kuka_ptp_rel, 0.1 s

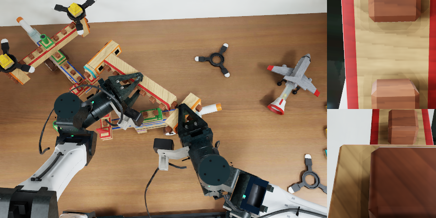R joints 62 57 31 16 46 -89, 254 -30 289, 96 26 -12, 9 13 99, 31. L joints -7 83 32 55 51 80, 350 79 273, 53 -84 6, -7 -12 -99, 32. Camera 30 27 893, 36 -1 -93, -5 -100 -1

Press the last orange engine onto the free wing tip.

R: PTP_REL {A1 -0.01, A2 -0.19, A3 -0.01, A4 0.07, A5 -0.24, A6 0.10}
R: GRIP(0.0)
L: GRIP(0.0)
